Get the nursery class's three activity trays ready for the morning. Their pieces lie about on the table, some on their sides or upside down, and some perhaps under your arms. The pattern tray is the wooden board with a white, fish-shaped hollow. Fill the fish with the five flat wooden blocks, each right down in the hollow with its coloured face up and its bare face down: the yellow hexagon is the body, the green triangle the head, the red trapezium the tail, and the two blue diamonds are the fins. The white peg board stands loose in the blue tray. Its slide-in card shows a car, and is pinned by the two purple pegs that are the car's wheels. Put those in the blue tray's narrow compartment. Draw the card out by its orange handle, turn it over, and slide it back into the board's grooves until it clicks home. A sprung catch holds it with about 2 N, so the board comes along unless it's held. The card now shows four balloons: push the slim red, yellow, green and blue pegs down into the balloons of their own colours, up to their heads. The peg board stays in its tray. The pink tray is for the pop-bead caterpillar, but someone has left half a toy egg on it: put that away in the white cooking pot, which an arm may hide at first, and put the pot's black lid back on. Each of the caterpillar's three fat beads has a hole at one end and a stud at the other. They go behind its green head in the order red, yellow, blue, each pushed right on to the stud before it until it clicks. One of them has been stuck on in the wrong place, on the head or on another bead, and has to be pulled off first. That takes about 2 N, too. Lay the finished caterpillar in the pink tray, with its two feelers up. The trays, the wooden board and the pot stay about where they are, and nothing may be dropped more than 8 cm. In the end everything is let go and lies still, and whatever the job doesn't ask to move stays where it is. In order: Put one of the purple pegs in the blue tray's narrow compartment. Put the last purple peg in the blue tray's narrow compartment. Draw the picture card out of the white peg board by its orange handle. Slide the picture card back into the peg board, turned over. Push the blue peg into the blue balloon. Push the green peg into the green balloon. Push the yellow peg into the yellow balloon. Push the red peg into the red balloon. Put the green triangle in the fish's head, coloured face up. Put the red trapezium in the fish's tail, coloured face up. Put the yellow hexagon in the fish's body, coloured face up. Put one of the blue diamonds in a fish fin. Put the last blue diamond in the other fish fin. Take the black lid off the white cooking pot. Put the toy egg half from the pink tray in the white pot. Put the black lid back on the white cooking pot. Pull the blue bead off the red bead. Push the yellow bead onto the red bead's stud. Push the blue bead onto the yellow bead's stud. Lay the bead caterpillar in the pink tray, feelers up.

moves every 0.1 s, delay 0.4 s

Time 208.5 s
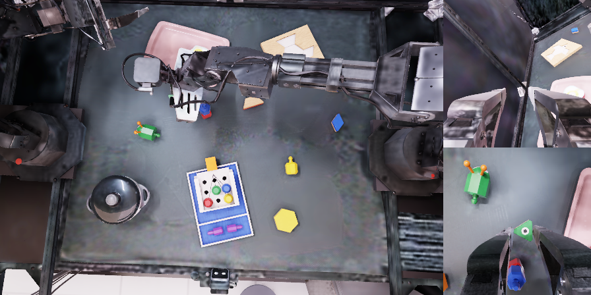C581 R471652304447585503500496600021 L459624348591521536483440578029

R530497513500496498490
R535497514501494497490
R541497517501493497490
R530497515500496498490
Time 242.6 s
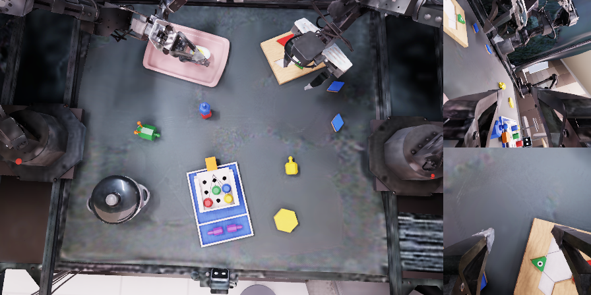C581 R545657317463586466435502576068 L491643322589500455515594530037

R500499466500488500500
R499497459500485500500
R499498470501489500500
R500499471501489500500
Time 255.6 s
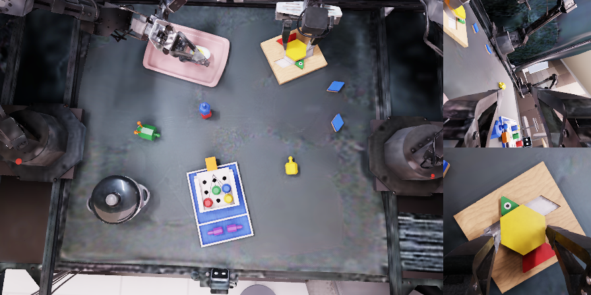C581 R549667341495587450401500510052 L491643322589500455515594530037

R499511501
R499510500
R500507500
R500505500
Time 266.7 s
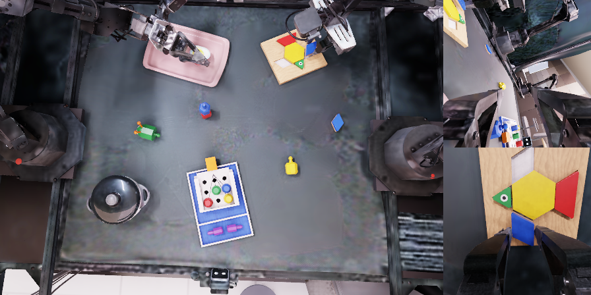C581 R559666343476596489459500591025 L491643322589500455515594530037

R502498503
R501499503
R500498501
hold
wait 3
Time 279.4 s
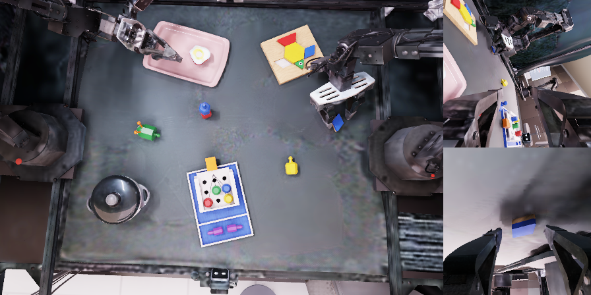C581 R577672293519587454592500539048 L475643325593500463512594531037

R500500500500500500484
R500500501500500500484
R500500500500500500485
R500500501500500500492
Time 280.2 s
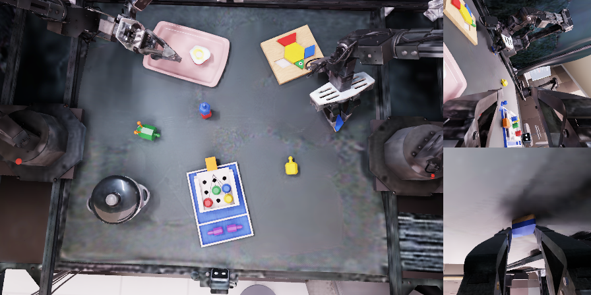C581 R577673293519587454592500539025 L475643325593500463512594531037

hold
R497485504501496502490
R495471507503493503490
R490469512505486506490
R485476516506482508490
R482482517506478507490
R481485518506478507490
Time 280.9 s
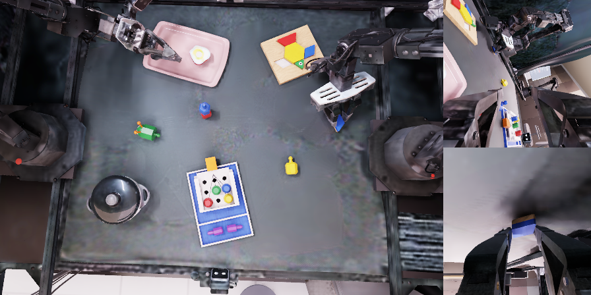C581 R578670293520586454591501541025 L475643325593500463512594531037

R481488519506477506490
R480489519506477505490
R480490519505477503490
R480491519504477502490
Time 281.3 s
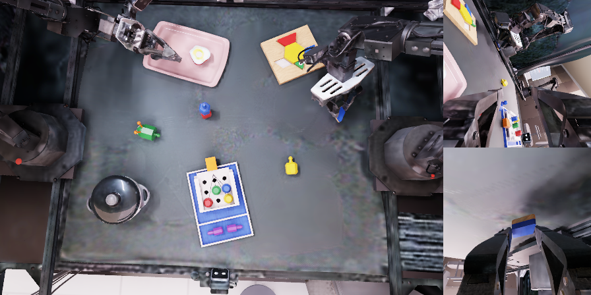C581 R574663298523590463580504559025 L475643325593500463512594531037

R480492520503476502490
R479492520504476502490
R479492521504476501490
R478492520504477500490
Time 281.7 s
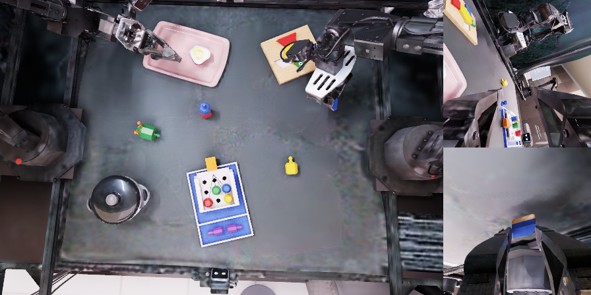C581 R569660305527593474561504579025 L475643325593500463512594531037

R477492520503477500490
R476491521503477500490
R476491522503477499490
R476490522504477499490
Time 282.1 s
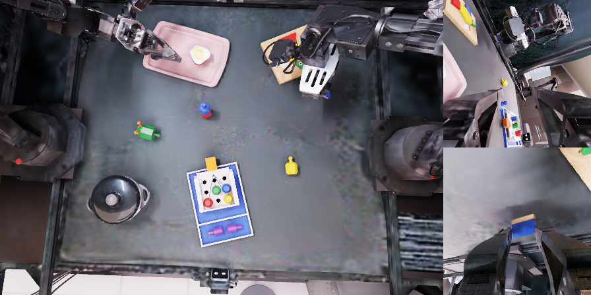C581 R563658312532594485536502593025 L475643325593500463512594531037

R476490522504477498490
R475491522503477497490
R474493524503477495490
R473495525503477495490
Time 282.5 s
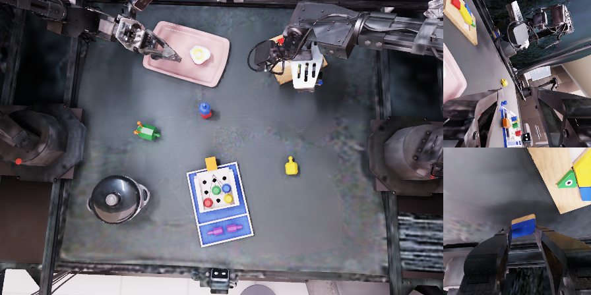C581 R557657319537593497509500600025 L475643325593500463512594531037

R472501526502480494490
R473505524502484495490
R477506520502487496490
R483503513502491497490
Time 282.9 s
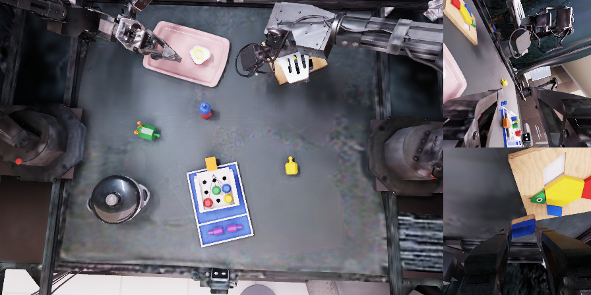C581 R550656327542590509480499598025 L475643325593500463512594531037

R488502506502495499490
R492502502
R493504500
R494504500
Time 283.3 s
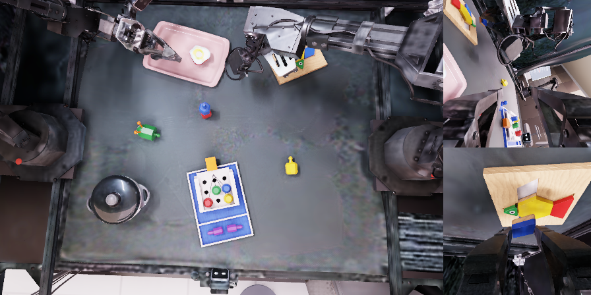C581 R544659335546587517463501593025 L475643325593500463512594531037

R495505499
R496504499
R497504498
R498503498
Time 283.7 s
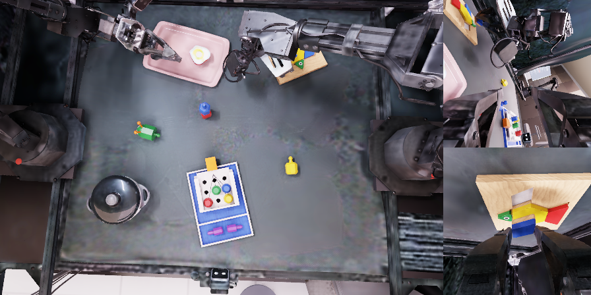C581 R543662336547586519460502592025 L475643325593500463512594531037

R498502498
R498503498
R498502498
R498499498
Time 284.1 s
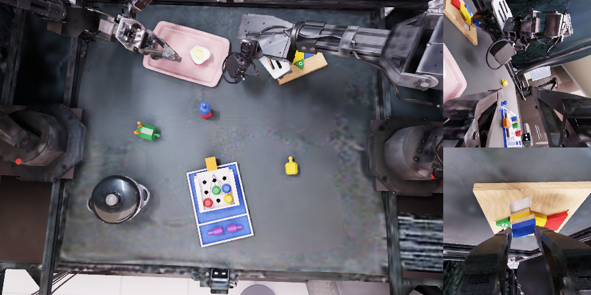C581 R542665337547586519460501592025 L475643325593500463512594531037

R498497498
R498497497
R497497498
R497496498
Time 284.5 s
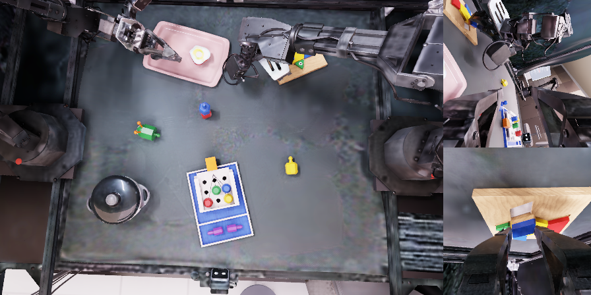C581 R542667337547586519460501592025 L475643325593500463512594531037

R498497498
R498497499
R499497500
R498497500
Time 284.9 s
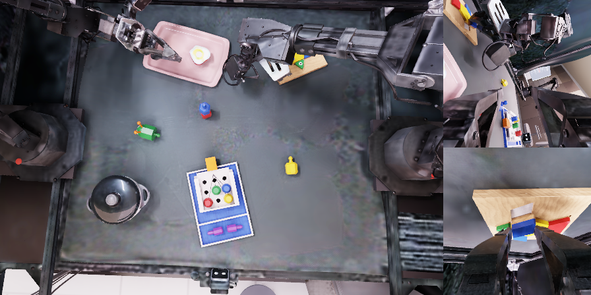C581 R542667336547586519460501592025 L475643325593500463512594531037

R499496500
R500497501
R500498500
hold
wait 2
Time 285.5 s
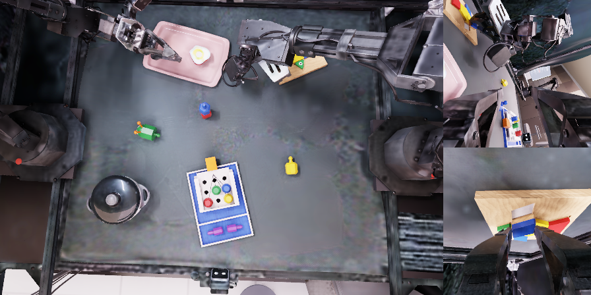C581 R542666336546586520459501591025 L475643325593500463512594531037

hold
R501502500
R501504500
R502506500
R503508500
R502509502
R502509501
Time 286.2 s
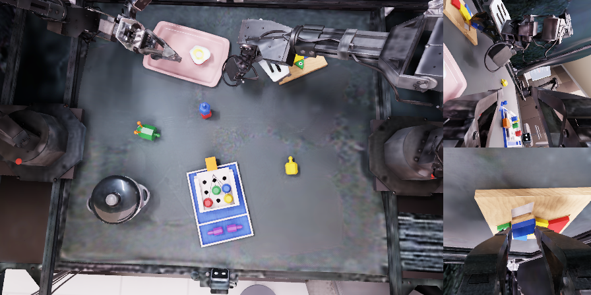C581 R542666336546586520459500591025 L475643325593500463512594531037

R502511501
R502513501
R502512501
R503510501
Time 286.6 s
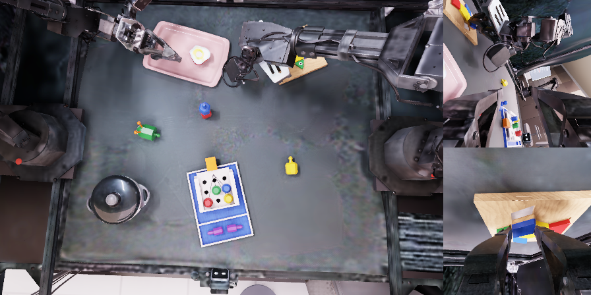C581 R542668336545587521459499591025 L475643325593500463512594531037

R503508501
R503507501
R503506501
R502504501
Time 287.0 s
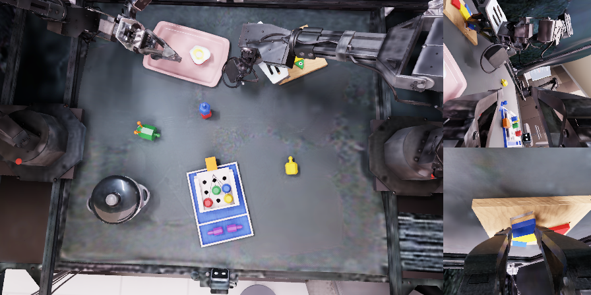C581 R542669336545587521459499591025 L475643325593500463512594531037

R501503501
hold
hold
hold
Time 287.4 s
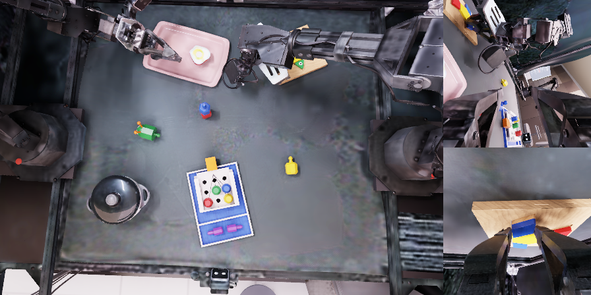C581 R542670336546587521459500591025 L475643325593500463512594531037

hold
hold
hold
hold
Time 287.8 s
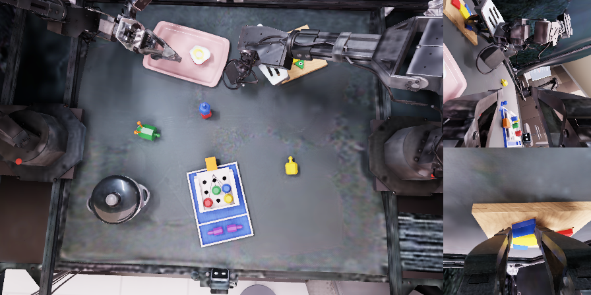C581 R542671336546586521459500591025 L475643325593500463512594531037

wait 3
R500500499500500500514 L497499490493503504518
R500500500500500500509 L494500481487506509518
R495485498500500500505 L491501474485507513510
R490471496 L490500473486508514500
R491472496 L493501479490507510500
R493481496 L493501477490507511500
R494489497 L491502473488508513500
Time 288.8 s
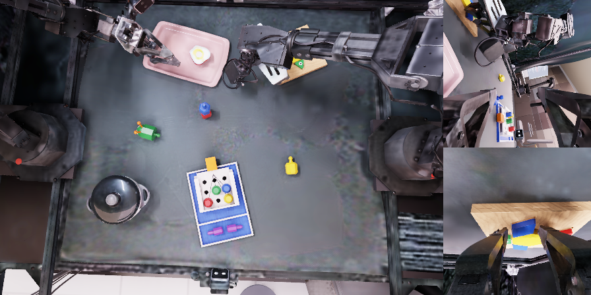C581 R542671336546586520459500591034 L473643322592503460506598521054

R496492497 L490502469487509516500
R496493497500497502500 L490501469487509517500
R496493497 L489502469487509518500
R496494496 L489502469488509519500
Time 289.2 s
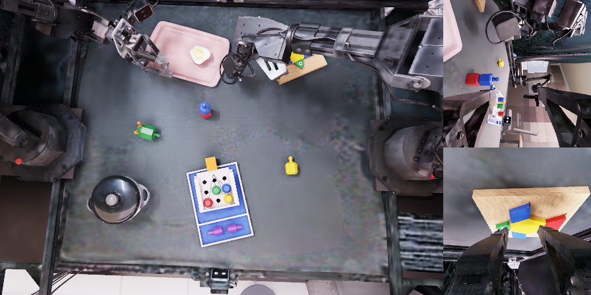C581 R541665337548586519461501592034 L470643316588510453493600507054

R499496496 L488503468489508520500
R500498498 L488503467490509520500
L488503467492509520500
R502501499 L487503468493508521500
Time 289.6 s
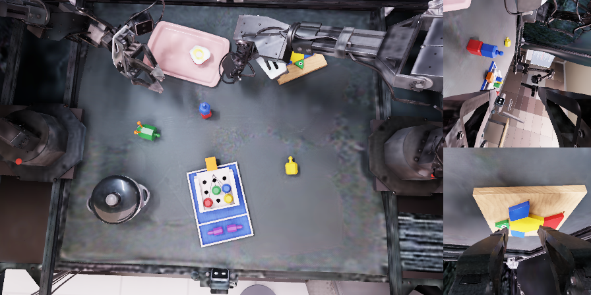C581 R540664336546586520460500592034 L466643307580519443472596492054

L487503467494508521500
L486504468495508522500
L486505468497508523500
L486504467499509523500
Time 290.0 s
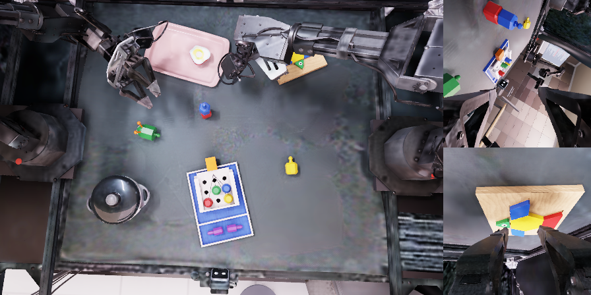C581 R539663336546587521459500591034 L462643297569530434449584484054

L485504467501509523500
L486504467502508522500
L485504467504508522500
L485504467506509522500
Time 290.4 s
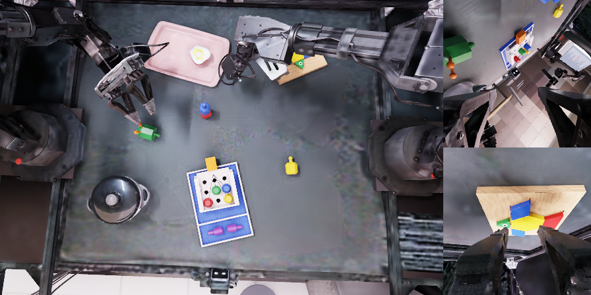C581 R540663336546587520459500591034 L457644287554543427427567485054

L484505467508509521500
L485504468510509520500
L486503468512509518500
L486503468514509517500
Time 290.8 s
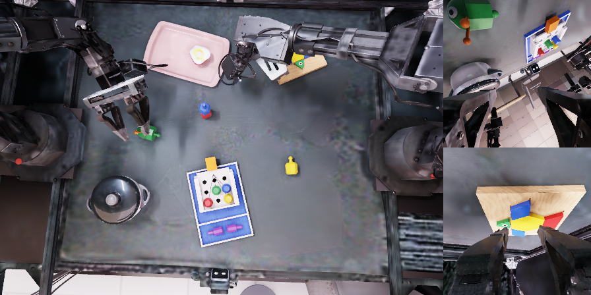C581 R540663336546587521459500591034 L452644276534557425411545494054

L487503467515510514500
L488502469514510511500
L491502475511508508500
L494502480509507505500
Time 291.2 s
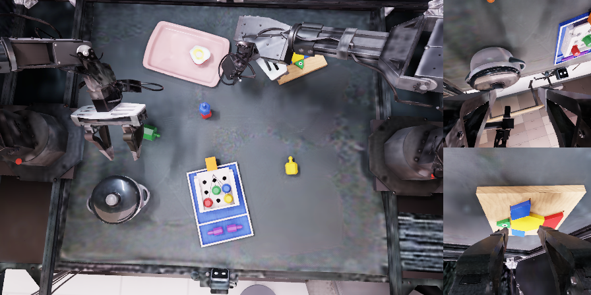C581 R540663336546587521459500591034 L445645264511571430403522506054

L496502484508506504500
L497501486507505503500
L499501488506504502500
L500501490505503501500
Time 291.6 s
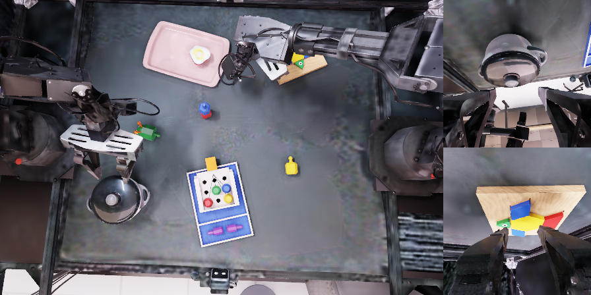C581 R540663336546587521459500591034 L440645254495581441402507519054

L501501492504503501500
L501501493503502501500
L501501494503502501500
L501501494503502501500
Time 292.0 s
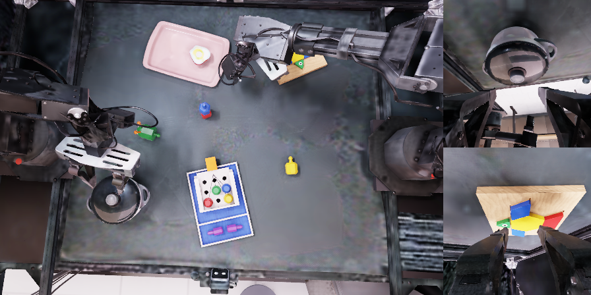C581 R540663336546587521459500591034 L437645249489584447403502525054

L502501494503502501500
L502501495
L503502497
L504502498
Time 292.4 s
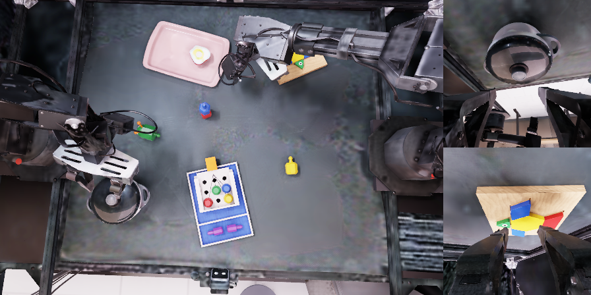C581 R540663336546587521459500591034 L436645247486585450404501527054

L504502499
L504501499
L504502499
L503502499
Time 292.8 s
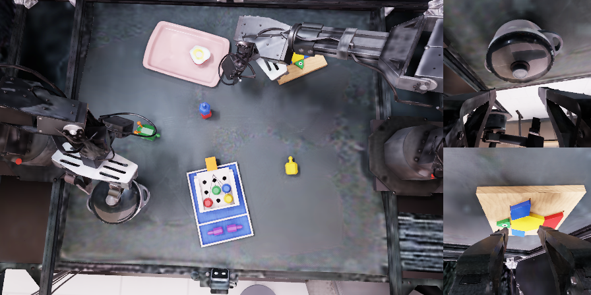C581 R540663336546587521459500591034 L436645246485586451404500529054

L502501499
hold
hold
hold
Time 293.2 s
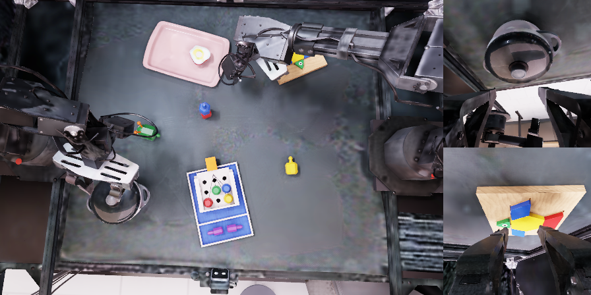C581 R540663336546587521459500591034 L436645245485586452404500529054

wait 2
L498515496
L497529492
L496525493
L495518496
L494514498
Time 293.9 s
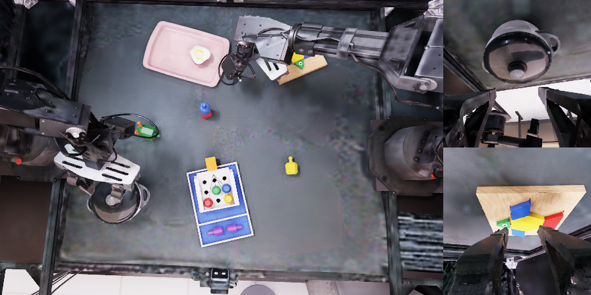C581 R540663336546587521459500591034 L437646245486587452404500529054

L494510498
L494506499
L494504500
L494503501
